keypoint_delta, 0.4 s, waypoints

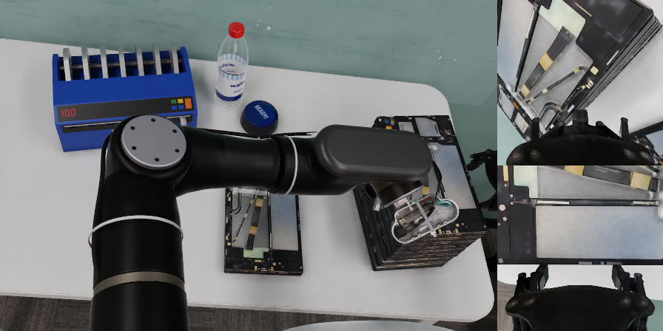R 528 752 462, -21 98 5, -13 -8 99, 70. L 353 757 462, 37 82 43, -64 56 -53, 0. Camera 932, 11 84 53, 99 -13 0

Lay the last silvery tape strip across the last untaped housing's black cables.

R511500501498499498499500498 L493502495501501497501501497
